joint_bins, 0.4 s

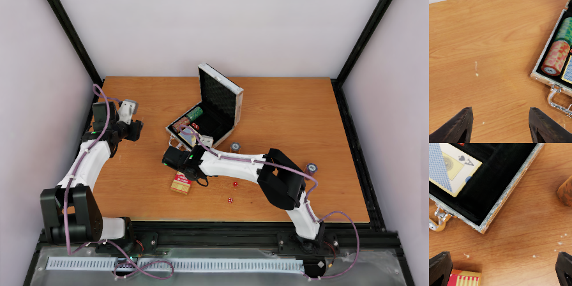R joints 66 120 93 -51 37 74, 275 50 84, 60 -11 -79, -21 -98 -2, 84. L joints 6 77 52 -19 13 16, 382 300 166, 72 -17 -67, -26 -96 -4, 46. Camera -178 1 952, 52 1 -85, 0 -100 -1

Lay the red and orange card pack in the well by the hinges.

142 163 178 96 128 155 245 128 128 128 128 128 128 132
